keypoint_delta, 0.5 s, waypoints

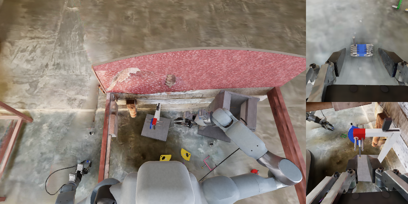R 141 1083 344, -75 65 13, 17 0 99, 18. L -531 1536 143, 11 71 70, 99 1 -16, 61. Camera 1549, 0 91 40, 100 0 0

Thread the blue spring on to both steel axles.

R500500500499500495500500504 L499501500462501505541502492
